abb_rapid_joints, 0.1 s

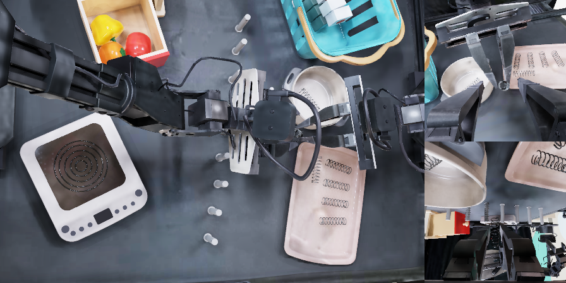R joints 5 -9 63 -2 -21 2, -42 -103 87, -9 82 -57, -99 -11 0, 14. L joints -5 15 34 -8 -30 13, -40 -65 126, -3 -94 -34, -99 7 -13, 41. Camera -120 202 715, 10 -22 -97, -3 -97 22
T_ROB_R: MoveAbsJ [5.3,-8.7,62.7,-2.0,-20.8,1.8], vmax, fine, tool0;
T_ROB_R: g_MoveTo 14.1;
T_ROB_L: MoveAbsJ [-5.0,15.4,34.4,-7.7,-30.4,12.6], vmax, fine, tool0;
T_ROB_L: g_MoveTo 40.9;

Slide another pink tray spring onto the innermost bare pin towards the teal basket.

T_ROB_R: MoveAbsJ [5.5,-8.9,60.7,-0.9,-19.3,1.2], vmax, fine, tool0;
T_ROB_R: g_MoveTo 0.0;
T_ROB_L: MoveAbsJ [-5.1,15.7,34.1,-7.2,-30.5,12.6], vmax, fine, tool0;
T_ROB_L: g_MoveTo 41.1;
